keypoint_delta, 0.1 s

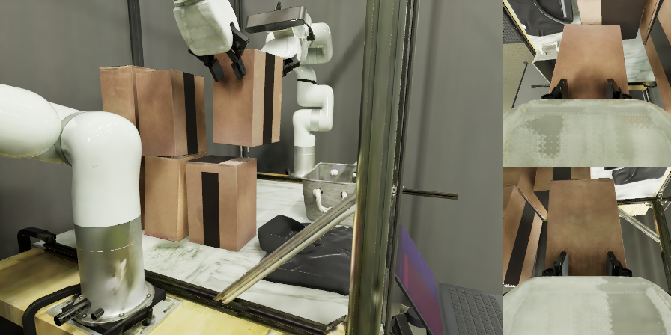R 38 -75 835, -38 66 -65, 86 -1 -52, 50. L -48 -76 693, 33 79 52, -85 1 52, 51. Camera 330, 0 19 98, 100 0 0

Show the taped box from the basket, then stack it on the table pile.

R484501496507505499500505505 L490501500500504493493504499
